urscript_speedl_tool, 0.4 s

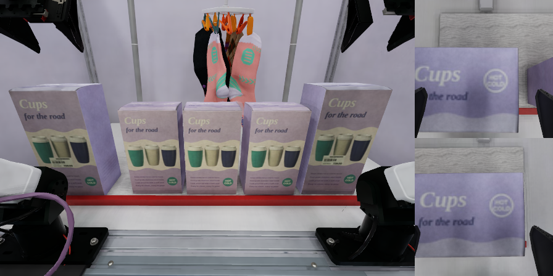R 318 -25 421, 1 58 82, 100 0 -1, 86. L -300 -24 424, 0 57 82, 100 0 0, 86. Camera 338, 0 39 92, 100 0 0

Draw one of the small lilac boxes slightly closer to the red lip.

halt
